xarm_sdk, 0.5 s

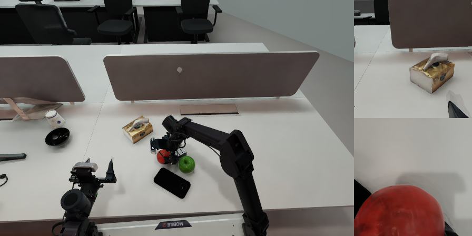R 333 29 48, -6 41 -91, 100 9 -2, 69. L 248 285 173, 100 -8 -5, -8 -100 -2, 88. Camera -111 -1 820, 67 -4 -74, -6 -100 1
right.set_servo_cartesian([333.1, 29.1, 48.0, -178.6, -24.4, 94.7])
right.set_gripper_position(672)
left.set_servo_cartesian([248.3, 285.0, 173.0, -160.8, -87.3, -23.6])
left.set_gripper_position(850)

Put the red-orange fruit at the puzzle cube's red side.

right.set_servo_cartesian([333.7, 29.3, 39.8, -178.5, -24.0, 94.6])
right.set_gripper_position(850)
left.set_servo_cartesian([248.3, 285.0, 173.1, -160.8, -87.3, -23.7])
